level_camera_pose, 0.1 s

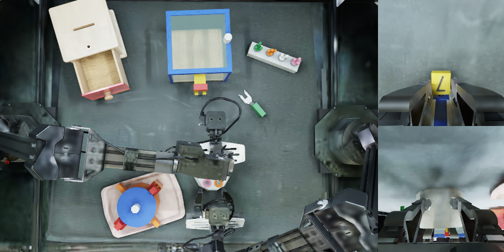R 69 842 -142, -2 63 77, -100 -2 -1, 49. L 68 838 -28, 0 98 18, 100 -1 4, 25. Camera 870, 0 100 5, 100 0 0
R517710214498563577400498499049 L517710243500598518600499504025

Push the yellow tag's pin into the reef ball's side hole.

R517711214498563577400498499044 L517710243500598518600499504038
